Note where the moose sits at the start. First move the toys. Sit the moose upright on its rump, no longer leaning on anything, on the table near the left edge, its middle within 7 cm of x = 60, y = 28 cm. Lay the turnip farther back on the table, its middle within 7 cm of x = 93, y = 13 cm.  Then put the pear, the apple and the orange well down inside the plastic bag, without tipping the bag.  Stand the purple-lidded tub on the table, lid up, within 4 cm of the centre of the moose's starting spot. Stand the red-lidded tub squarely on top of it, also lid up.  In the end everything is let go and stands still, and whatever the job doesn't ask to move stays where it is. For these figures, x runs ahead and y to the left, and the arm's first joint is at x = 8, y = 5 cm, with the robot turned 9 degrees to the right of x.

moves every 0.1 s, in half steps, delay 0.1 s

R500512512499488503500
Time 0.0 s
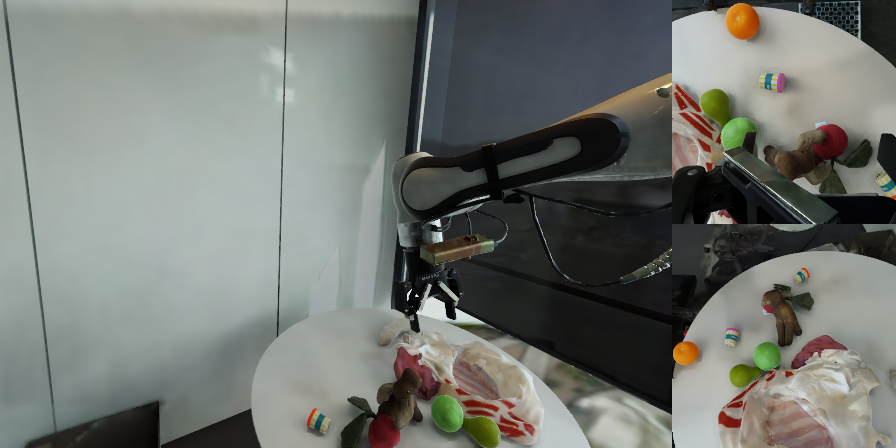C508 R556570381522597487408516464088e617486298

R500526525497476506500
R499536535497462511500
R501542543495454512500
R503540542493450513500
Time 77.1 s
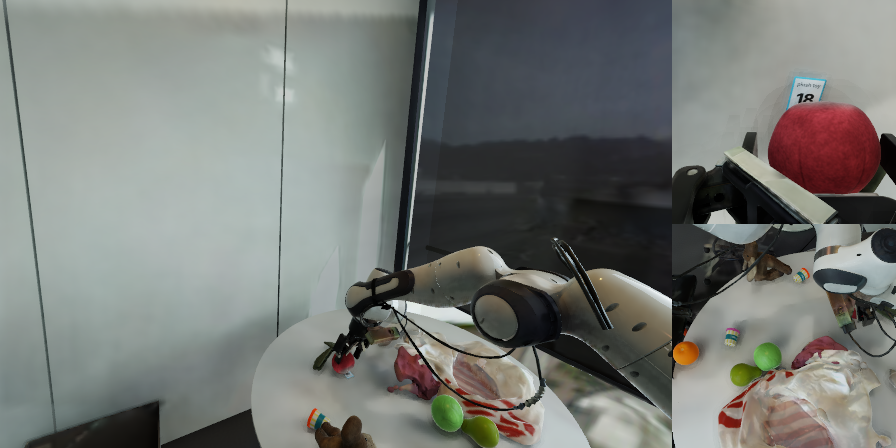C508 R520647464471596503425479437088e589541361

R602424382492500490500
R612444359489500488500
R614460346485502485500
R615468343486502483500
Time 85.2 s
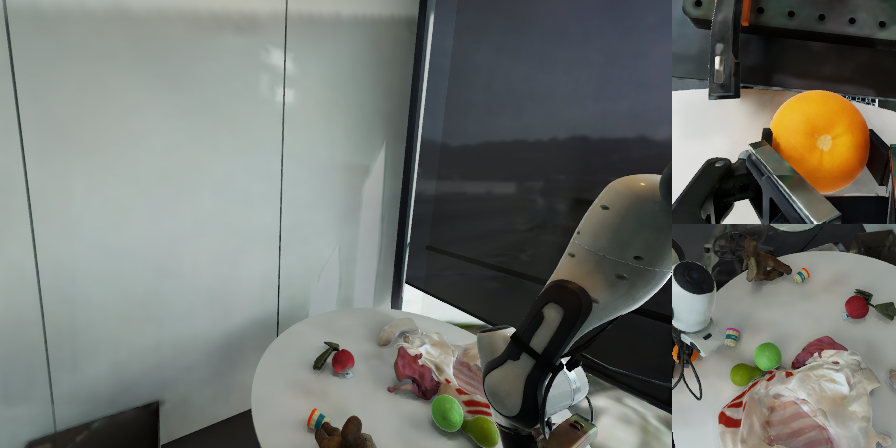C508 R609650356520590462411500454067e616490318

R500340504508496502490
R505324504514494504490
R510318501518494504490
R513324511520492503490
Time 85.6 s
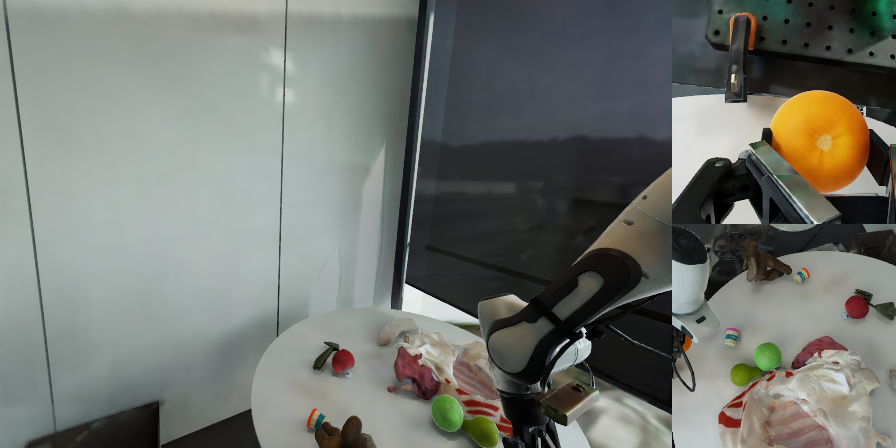C508 R607631358518591462413498451067e625486304

R514330522522492502490
R518372549521492500490
R522412570520490498490
R525446587514490497490
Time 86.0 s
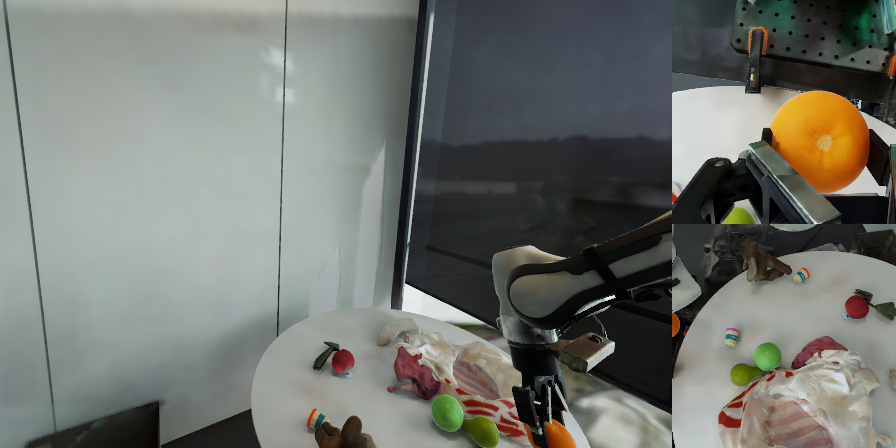C508 R608606363516595473414500449067e636487284

R522472570509490495490
R523488579507490496490
R524498589507488496490
R526504606510488497490
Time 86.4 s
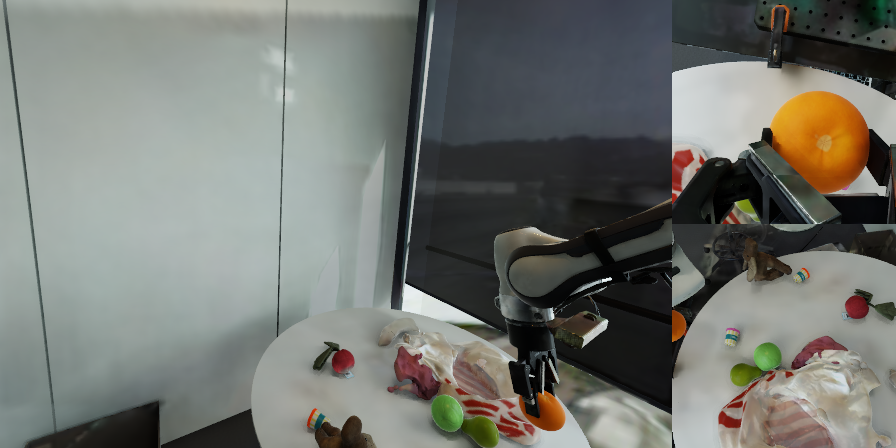C508 R609601372516596477416502446067e636486284

R523508597510490497490
R522512602510488497490
R522512607510488497490
R523510617512486498490
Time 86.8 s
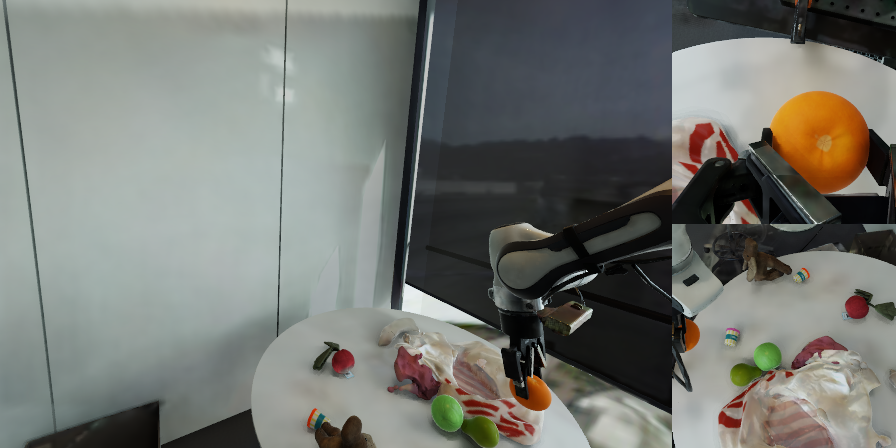C508 R611601382516597481417503444067e633486290

R522510602511488496490
R523510604511488496490
R523510608511488496490
R523510617514486497490
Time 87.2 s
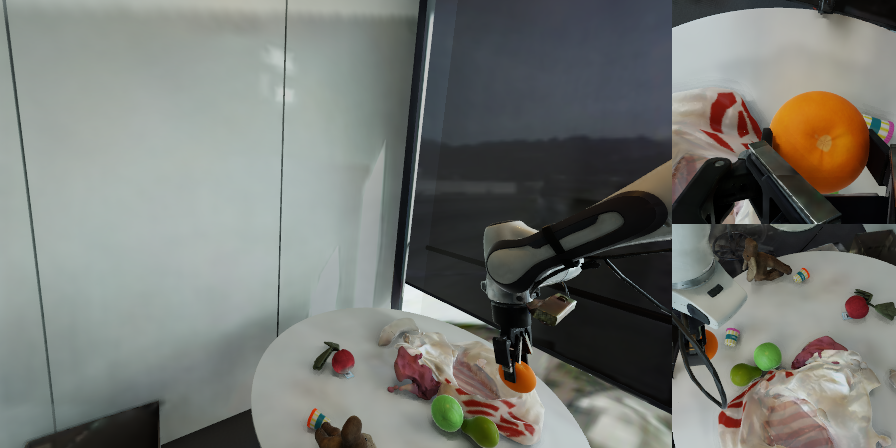C508 R612601396516598486420505440067e629485299

R523510599511488496490
R524512601511488496490
R522510607511488496490
R523510617514486497490
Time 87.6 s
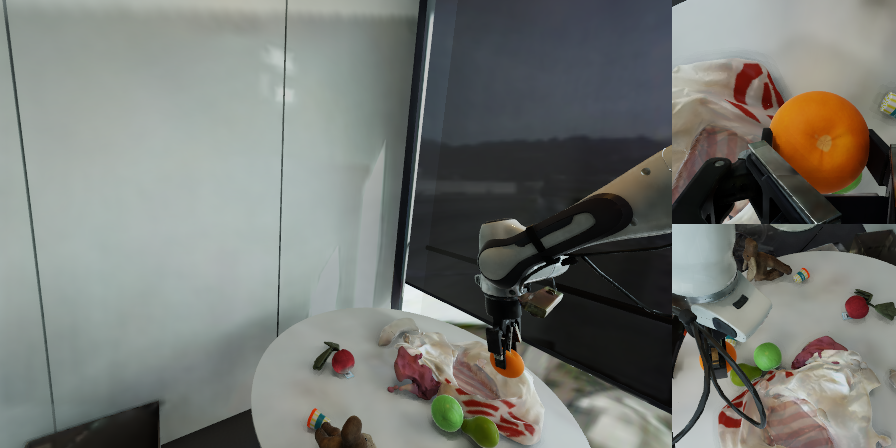C508 R614601408516598491423507437067e626486306

R519510601511488496490
R519512601511490496490
R518512607512490498490
R518510616513488499490
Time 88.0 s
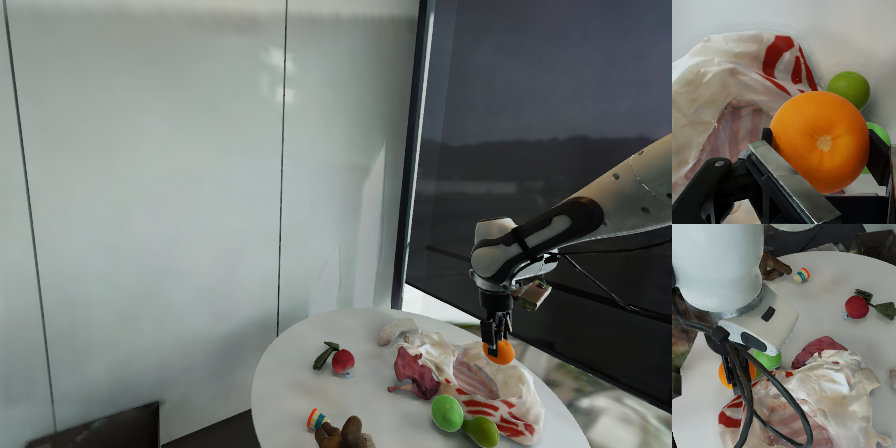C508 R616601419517598496425511435067e623487313

R515510599511490499490
R515512601511490499490
R515512606511490499490
R516512617512488498490
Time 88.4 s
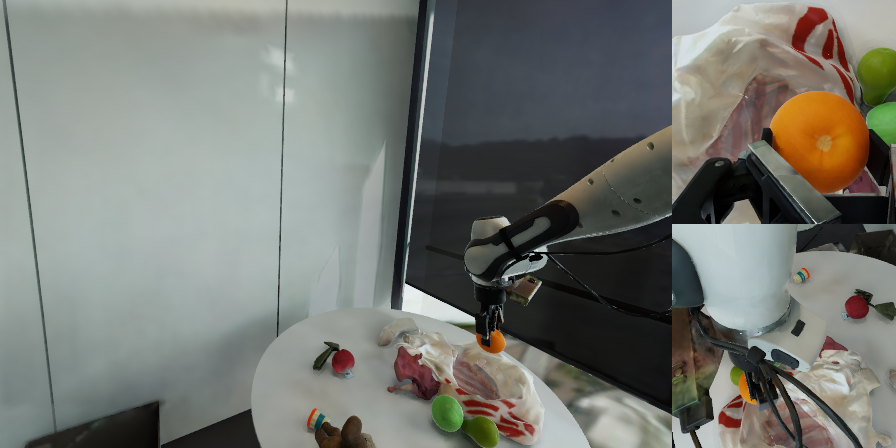C508 R618601431517599501427514432067e620490320

R515512601511490499490
R516518603510490497490
R516522608511490499490
R516526617512488498490
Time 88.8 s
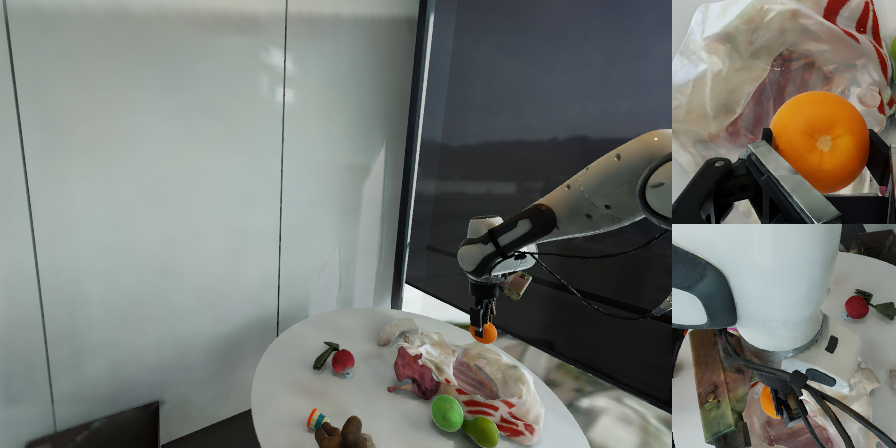C508 R619602443517598506430516430067e618493328

R515524599510490497490
R513548586510490497490
R510568577510490497490
R510586572511490496490
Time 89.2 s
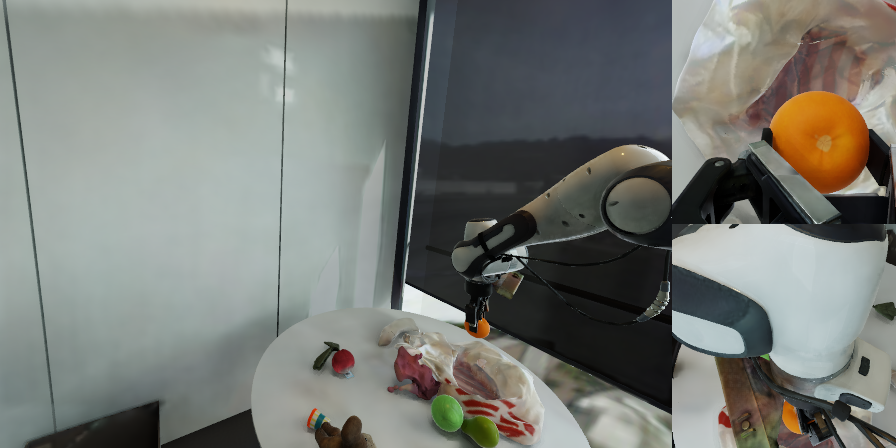C508 R621606455516598510433519429067e615498337

R508574560510492497490
R504580545510492497490
R503584535510490497490
R501594527511490499490
